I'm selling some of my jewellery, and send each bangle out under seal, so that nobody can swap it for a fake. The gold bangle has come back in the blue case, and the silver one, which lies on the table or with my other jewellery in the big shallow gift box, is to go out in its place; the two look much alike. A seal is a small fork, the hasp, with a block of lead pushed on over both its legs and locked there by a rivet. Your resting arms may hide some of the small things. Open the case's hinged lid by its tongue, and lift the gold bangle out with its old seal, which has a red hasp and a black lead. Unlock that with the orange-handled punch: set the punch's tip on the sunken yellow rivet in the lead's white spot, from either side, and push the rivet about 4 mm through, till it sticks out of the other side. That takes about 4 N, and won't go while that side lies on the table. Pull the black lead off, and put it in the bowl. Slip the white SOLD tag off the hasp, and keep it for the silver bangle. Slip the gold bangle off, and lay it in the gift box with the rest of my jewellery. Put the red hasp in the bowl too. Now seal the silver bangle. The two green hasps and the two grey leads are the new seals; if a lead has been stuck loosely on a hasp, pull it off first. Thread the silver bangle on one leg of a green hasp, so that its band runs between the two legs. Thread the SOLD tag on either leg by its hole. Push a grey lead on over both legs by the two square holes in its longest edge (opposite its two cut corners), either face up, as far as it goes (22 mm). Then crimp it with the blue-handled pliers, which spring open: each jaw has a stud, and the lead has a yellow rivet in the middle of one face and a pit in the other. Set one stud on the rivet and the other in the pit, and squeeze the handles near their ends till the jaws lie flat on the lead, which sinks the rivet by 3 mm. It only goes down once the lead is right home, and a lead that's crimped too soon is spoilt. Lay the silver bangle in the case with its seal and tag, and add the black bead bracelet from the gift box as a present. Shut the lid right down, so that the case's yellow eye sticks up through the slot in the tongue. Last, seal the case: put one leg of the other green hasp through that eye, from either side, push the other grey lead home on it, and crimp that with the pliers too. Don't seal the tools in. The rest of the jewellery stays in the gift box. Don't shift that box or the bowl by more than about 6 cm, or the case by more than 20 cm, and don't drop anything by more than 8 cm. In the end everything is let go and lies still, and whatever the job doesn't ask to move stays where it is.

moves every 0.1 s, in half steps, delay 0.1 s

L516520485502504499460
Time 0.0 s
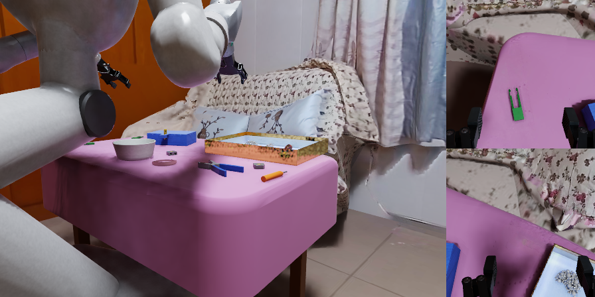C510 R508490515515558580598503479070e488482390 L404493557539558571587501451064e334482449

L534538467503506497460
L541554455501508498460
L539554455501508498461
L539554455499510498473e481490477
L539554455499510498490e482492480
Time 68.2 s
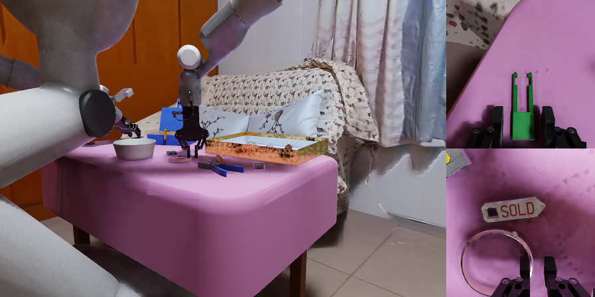C510 R479545461500599513600500506013e535435417 L409543570525557578595500469033e335478471

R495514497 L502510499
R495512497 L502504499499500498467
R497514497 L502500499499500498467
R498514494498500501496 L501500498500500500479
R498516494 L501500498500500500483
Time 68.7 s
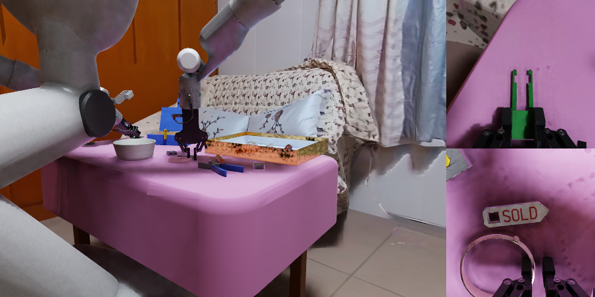C510 R478546461499599513600500506009e535436418 L409544570525557578595500470018e336478471

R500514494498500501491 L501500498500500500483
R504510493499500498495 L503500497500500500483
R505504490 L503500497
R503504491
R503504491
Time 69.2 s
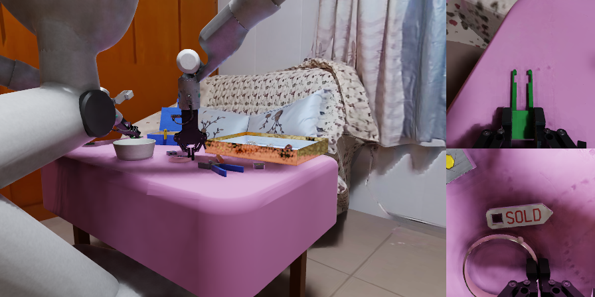C510 R478547461499599513600500507002e535437418 L409544570524557578595500470018e336478471

R502504491
R502504491
R502504491
R502504493
R502504493
R502504493
R502504493
R502504493
R502504493
R502504493
R502504493
R502504493
R502504493
R502504493498500501514
R502504493498500501506
R502504493
R500504492
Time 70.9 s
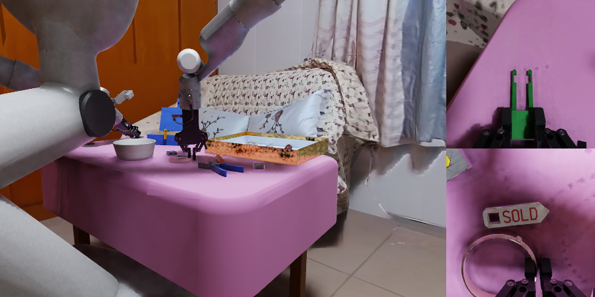C510 R478546461499599513600500506004e535436418 L409544570525557578595500470018e336478470

R500504494
R500504494
R500504494
R500504494
R500504494
R500504494
R500504494
R500504494
R500504494
R500504494
R500504494
R500504494
R500504494
R500504494
R500504494
R500508494
R500510494
R500510494498500499496
R502506491
R502504491
R502504493
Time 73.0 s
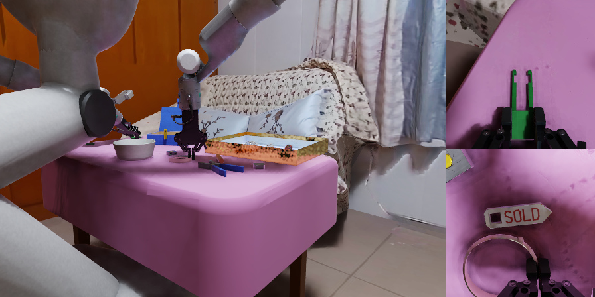C510 R478547461499599513600500507002e535436418 L409544570525557578595500470018e335478470

R502504493
R502504493
R502504493
R502504493
R502504493
R502504493
R502504493
R502504493
R502504493
R502504493
R502504493
R502504493
R502504493
R502504493
R502488493 L500476500
R502470493 L501450502
R496466501 L497462505
R496474507 L497488503
R495480506
R498482507
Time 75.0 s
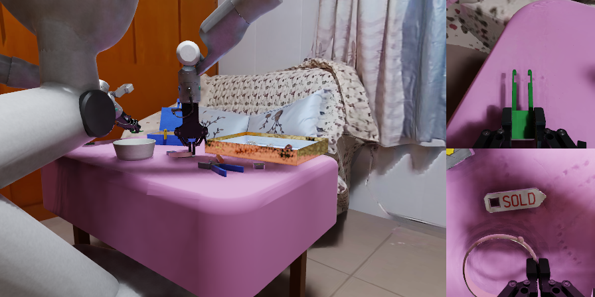C510 R479542459500599511600499506002e536434416 L410538570525557578595500469018e334477471

R496480507
R498482507
R495488506
R497494505
R495496506
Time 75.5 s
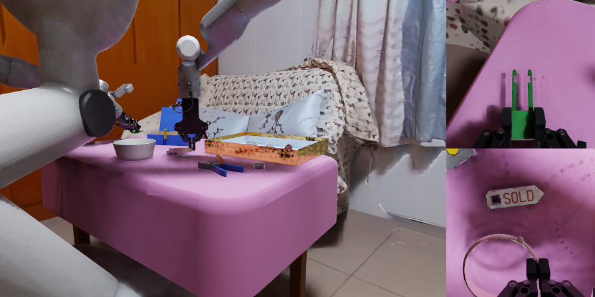C510 R479539459500599511600499506002e537433415 L410538570525557578595500470018e334477471

R495496506
R495496506
R495496506
R495496506
R497496503
R497496503
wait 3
R500494506502500514498 L515492475496512493490
R500490513504502528498 L531484449494526487490
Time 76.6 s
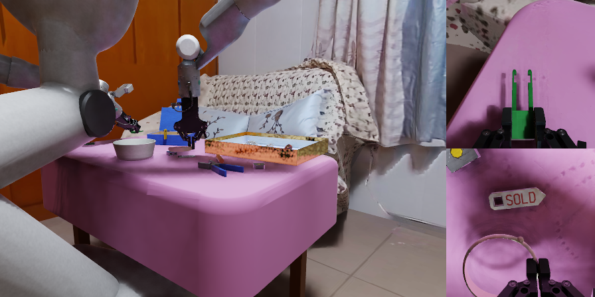C510 R477538460494599512600505507002e537432413 L411537568529558577594497466018e332477470

R514492511503504518498 L521488458497520490490
R520490513503502518498 L521488456495520491490
R516484518504502528498 L535484442494526485490
R523490516503504518498 L521488456497520490490
R527488519503504518498 L522492454495520491490
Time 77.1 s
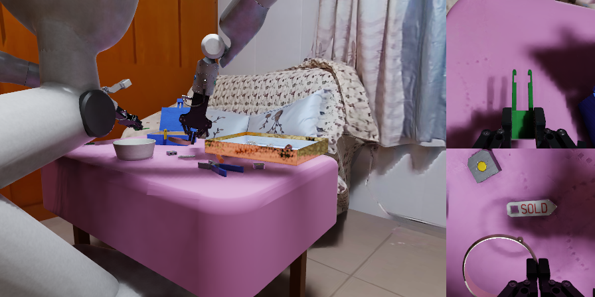C510 R479535464474595516597525506002e539426404 L418534556549556566585486448018e323473468

R524482524504502526498 L534486444494526487490
R531486522503504516498 L523488458497520490490
R529486521503504518498 L522490456497520490490
R528480525504504526498 L531486443494526487490
R531488522503506518498 L522490456495520491490
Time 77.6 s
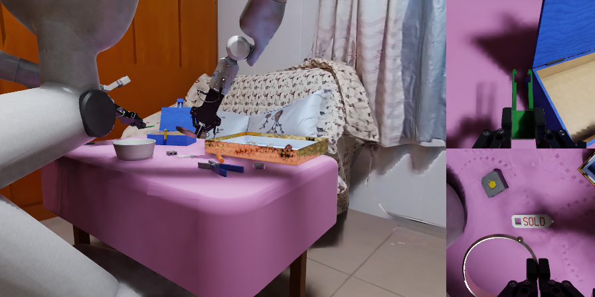C510 R483530469453586519588547506002e539424401 L426530543568553551569475433018e318469468

R530488524503504518498 L522490456497520490490
R527482528504504526498 L533486442495526485490
R526486524503504518498 L522492456495520489490
R521488521503504518498 L521492456495520491490
R516484527505506526498 L530488445497526488490
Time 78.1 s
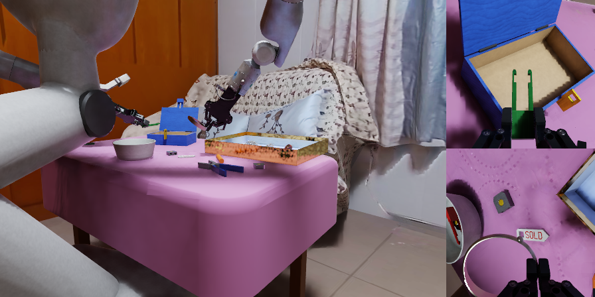C510 R488525475438575523577563505002e539424401 L432527530582547534552466422018e316467468

R516492520503504518498 L524492460497520490490e503504497
R506496515502504520498 L522492460497520490490e506506498
R497492520504506528498e496526514 L531490443494526487490
R500498513503506518498e496524507 L525492457495520491490
R485504506503506518498 L526490461497518488490
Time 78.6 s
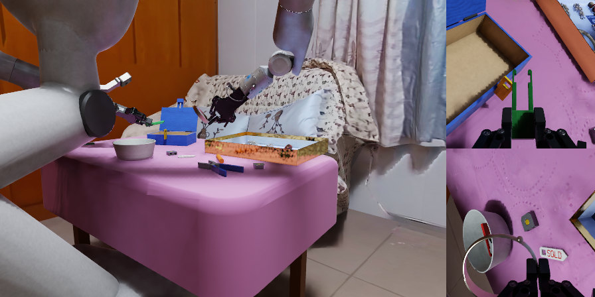C510 R489523480425560529564577504002e539428405 L438525518591539514532458415018e317468469

R469502507506506527498 L532488445495526485490
R474506504504504520498 L526492455495520491490
R479514498498502509498 L528490460497520490490
R475514501 L534486444496526487490
R479512500501500502498 L527490459497520488490
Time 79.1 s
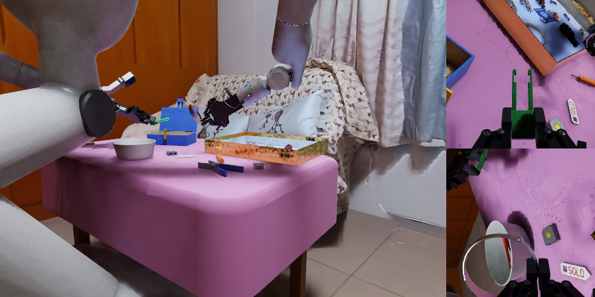C510 R483524482419548533553585504002e538432407 L445522504595529493508452413018e321470471

R489504499 L527490457495520489490
R497502497 L534488444494526487490
L529490456497520490490
L528490460497518490490
L528490454497522488490
